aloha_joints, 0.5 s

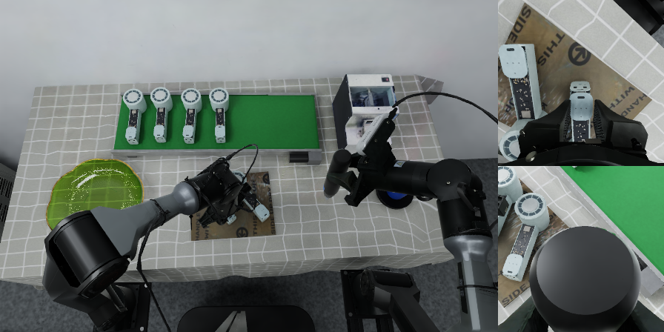R joints -11 58 -49 40 67 -70, 227 -198 244, 42 55 -72, 78 -63 -2, 37. L joints -51 102 -63 -1 55 -89, 196 41 59, 0 0 -100, -61 80 0, 26. Camera -9 7 857, 38 -3 -92, -5 -100 1
[-0.897, 1.777, -1.106, -0.019, 0.952, -1.550, 0.26, -0.192, 1.014, -0.860, 0.707, 1.176, -1.215, 0.37]

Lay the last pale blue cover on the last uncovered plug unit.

[-0.895, 1.774, -1.084, -0.021, 0.922, -1.550, 0.15, -0.192, 1.014, -0.860, 0.707, 1.176, -1.215, 0.00]
